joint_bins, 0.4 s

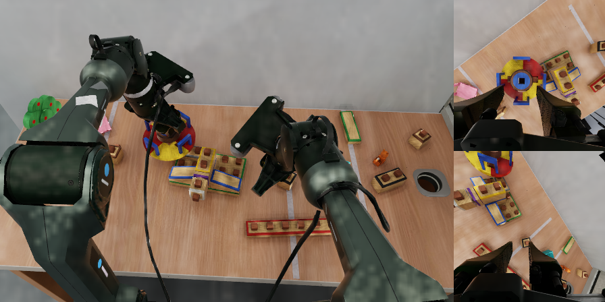R joints 9 70 -45 -2 43 -44, 281 -105 142, 46 8 -88, 74 -59 33, 27. L joints 0 97 -76 -7 63 39, 364 136 134, 20 -12 -97, -58 -82 -2, 60. Camera -112 -31 712, 58 3 -81, 6 -100 0

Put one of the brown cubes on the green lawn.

128 128 128 128 128 128 72 145 116 124 135 131 116 136
